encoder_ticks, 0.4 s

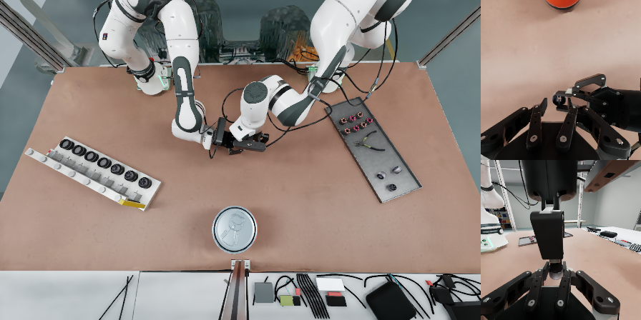R joints 85 47 -46 -118 145 106 -137, 458 54 138, 15 96 -23, 99 -16 -1, 36. L joints -33 28 -15 -101 9 127 -42, 462 62 158, 1 0 -100, -16 -99 0, 50. Camera 818 25 943, -33 -2 -94, 0 100 -2
3017,2588,1521,706,3693,3260,486,36,1673,2363,1875,893,2155,3498,1567,50

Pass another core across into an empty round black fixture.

3004,2568,1522,654,3702,3242,451,0,1728,2310,1877,827,2128,3508,1631,50
